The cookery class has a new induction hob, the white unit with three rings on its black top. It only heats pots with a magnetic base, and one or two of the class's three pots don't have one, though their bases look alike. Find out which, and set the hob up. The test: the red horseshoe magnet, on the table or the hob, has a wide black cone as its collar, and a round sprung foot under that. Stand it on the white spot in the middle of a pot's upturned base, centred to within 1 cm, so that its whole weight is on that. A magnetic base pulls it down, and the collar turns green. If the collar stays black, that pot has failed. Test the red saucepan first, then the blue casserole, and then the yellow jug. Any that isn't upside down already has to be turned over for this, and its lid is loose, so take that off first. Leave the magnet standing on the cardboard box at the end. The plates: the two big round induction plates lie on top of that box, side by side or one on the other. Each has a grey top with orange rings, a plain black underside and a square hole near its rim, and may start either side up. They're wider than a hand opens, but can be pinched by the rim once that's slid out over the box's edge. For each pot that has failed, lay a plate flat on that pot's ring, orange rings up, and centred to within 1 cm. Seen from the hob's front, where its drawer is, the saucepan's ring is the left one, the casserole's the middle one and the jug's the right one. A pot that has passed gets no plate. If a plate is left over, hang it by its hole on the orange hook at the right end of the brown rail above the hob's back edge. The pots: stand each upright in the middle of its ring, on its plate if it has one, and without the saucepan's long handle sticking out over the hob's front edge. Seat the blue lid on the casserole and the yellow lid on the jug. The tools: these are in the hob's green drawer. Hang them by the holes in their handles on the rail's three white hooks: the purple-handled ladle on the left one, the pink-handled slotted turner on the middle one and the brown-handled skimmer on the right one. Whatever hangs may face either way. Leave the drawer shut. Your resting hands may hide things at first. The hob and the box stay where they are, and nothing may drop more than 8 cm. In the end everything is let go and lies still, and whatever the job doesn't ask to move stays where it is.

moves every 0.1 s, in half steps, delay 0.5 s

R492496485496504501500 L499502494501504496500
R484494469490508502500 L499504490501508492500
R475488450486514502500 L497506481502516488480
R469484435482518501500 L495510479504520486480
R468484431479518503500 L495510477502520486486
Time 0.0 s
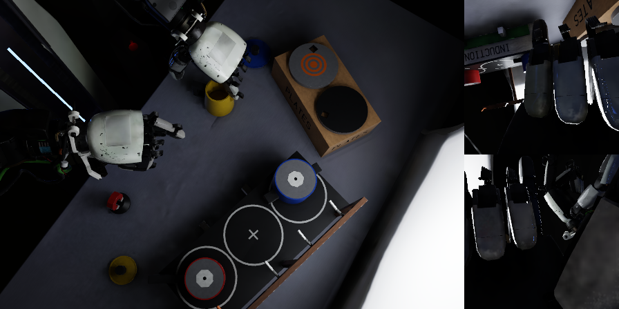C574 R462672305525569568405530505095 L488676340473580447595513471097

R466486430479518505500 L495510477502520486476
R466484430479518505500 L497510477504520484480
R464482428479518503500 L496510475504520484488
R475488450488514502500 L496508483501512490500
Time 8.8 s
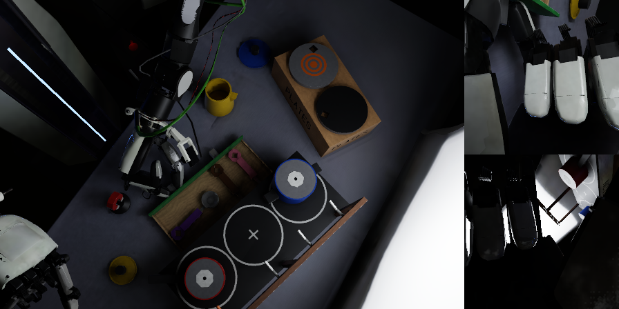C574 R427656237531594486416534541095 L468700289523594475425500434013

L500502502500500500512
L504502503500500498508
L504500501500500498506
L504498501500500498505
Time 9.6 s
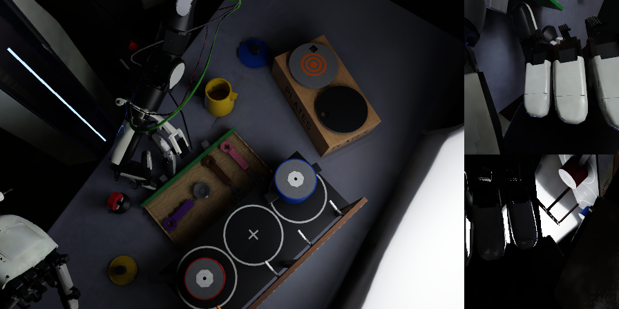C574 R427656237531594486416534541095 L463701294517597480425499434029

L501446504
L504436503
L506458503
L506480501
L506496503
L506498501
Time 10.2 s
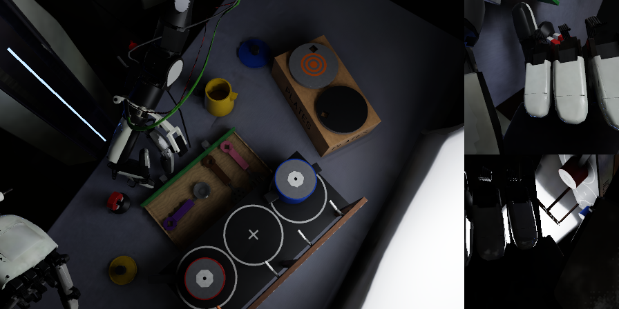C574 R427656237531594486416534541095 L462698295516597482425500433029

L504498501
L504498501
L504500501
L504500501
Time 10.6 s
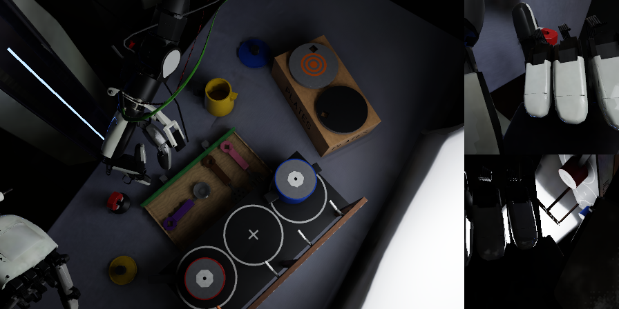C574 R427656237531594486416534541095 L462691295516597481425499434029

L506498501
L506498501
L506498501
L506498501
L506498501
R511506510504502501500 L513494510502500498500
R522514517506502501500 L520488517504498501500
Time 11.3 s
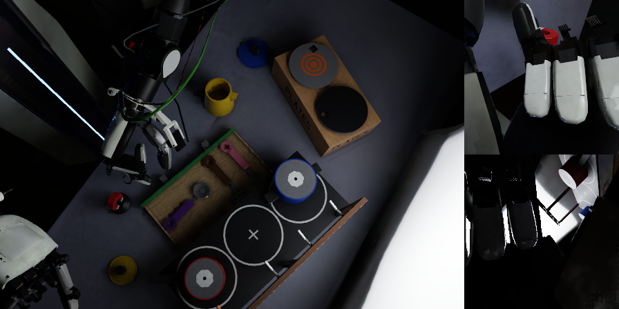C574 R427656237531594486416534541095 L462691295516597481425499434029

R543526535512502500480 L533476525506496499500
R555538549516504500480 L539472534510494499500
R557536551517502496487 L538470528507498495500
R561536553517500496474 L540470528507498493500
R559540551516502500478 L540470530508498497500
R563540554518504501485 L544466533507498495500
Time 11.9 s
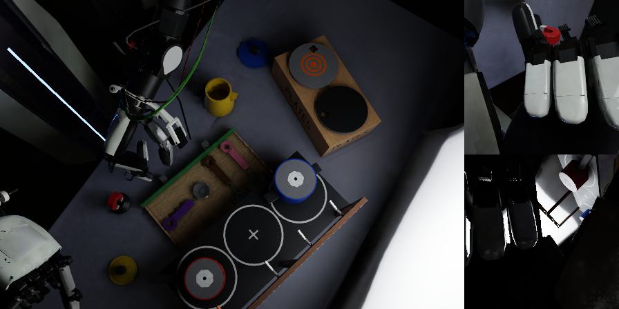C574 R428657238528595485416532544093 L463691298513598485426499432029

R566540558518502501473 L549464538509498495519
R566540556516502500477 L550464542512496498519
R564540556516502500485 L552462542512496498515
R563538554516504500489 L556460545512496498530
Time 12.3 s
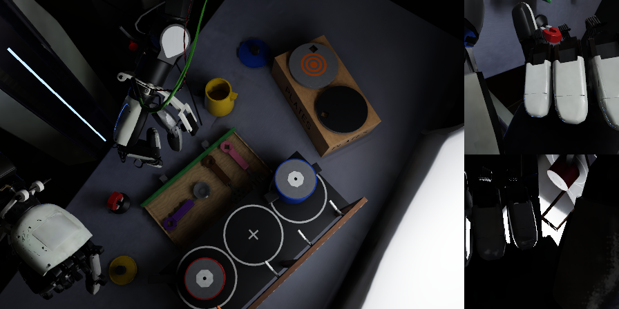C574 R437664245527596493418527550065 L468687304509599495430503429029

R563536554514504500494 L557460549514496498527
R561536552514504502500 L561460552514494498520
R541526538510500501500 L544474533508496497512
R541524536510502499500 L541474534508496499528
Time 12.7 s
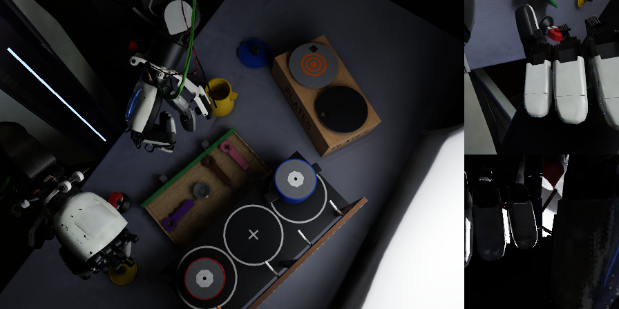C574 R447671253526597502420521556036 L475681312506600505432508427040

R546530541512504502500 L542470545516494504526
R554534544514506502500 L553464552518492503519
R543524539510502499500 L547474535508496497511
R541522536508502501500 L543476535508496499512
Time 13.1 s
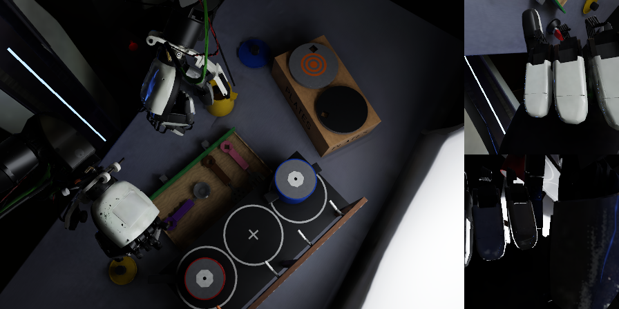C574 R457678261525597509422514561029 L483675321502599516435514425061

R545528539512504502500 L544472547516492504510
R552532542514504502500 L553464552518492505508
R539522534508500501500 L543476537510496501506
R530516527506500499500 L537478534510496501500
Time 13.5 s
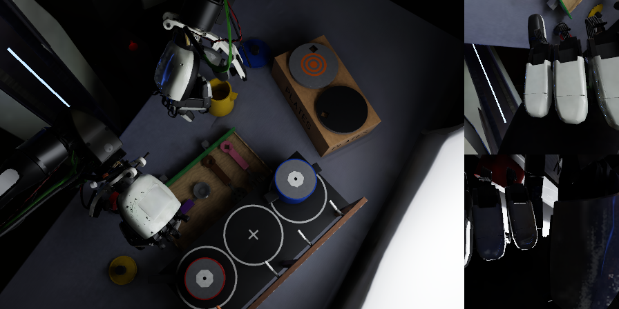C574 R464683267524596515424509564029 L490670329498596526438519424083

R525514524506502499500 L537476540514494504500
R521514521506502501500 L539474538512496502500
R519512519 L534480531508496501500
R516508515504500501500 L523486522506498503500
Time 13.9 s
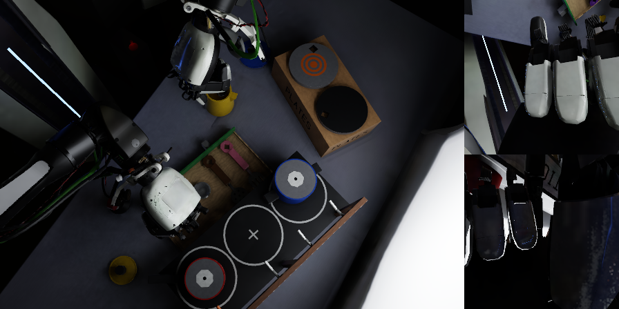C574 R472689273523595521426503567029 L497664337493593536441525423089

R508504511 L520488517506498503500
R505500507 L516490516506498501500
R503498505 L514492514
R502498502 L512492512502498500500
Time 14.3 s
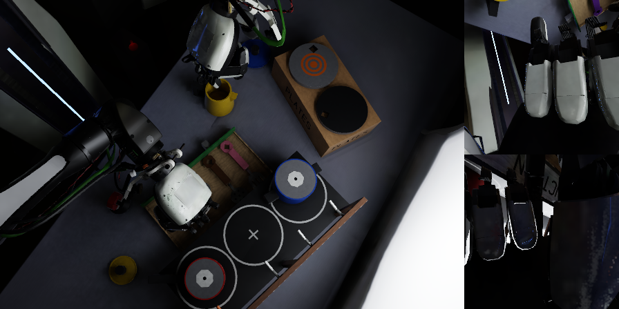C574 R476691276523594524427501568029 L504660344489589543443530424091

L512494512
L513494510502500500500
R501500504 L511494510504500501500
L511494510
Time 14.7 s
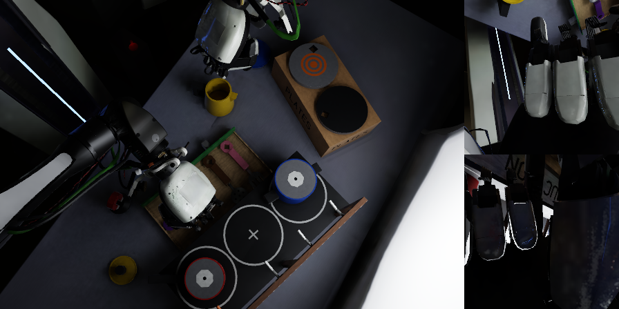C574 R477692278523594525427500568029 L507658348486587547444532424091

L507496505
L506500503
hold
hold
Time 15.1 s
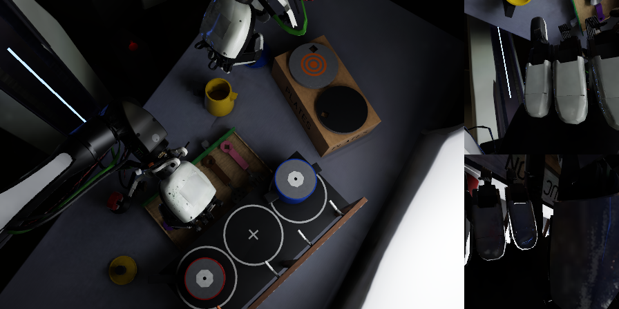C574 R477692278523594525427500568029 L508657350485586549444533424091

hold
hold
hold
hold
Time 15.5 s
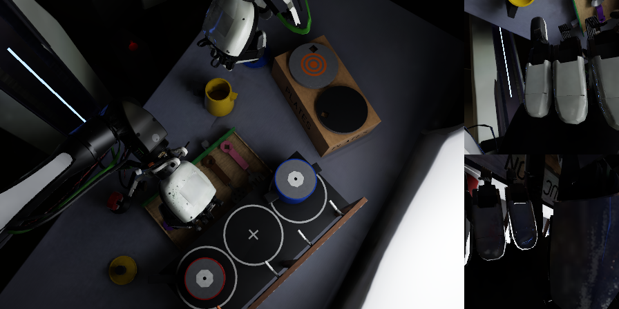C574 R477692278523594525427500568029 L509656351485586549444534424091

hold
R502512500
R504524503
R504538503
R501550504
R500544502
R500532502
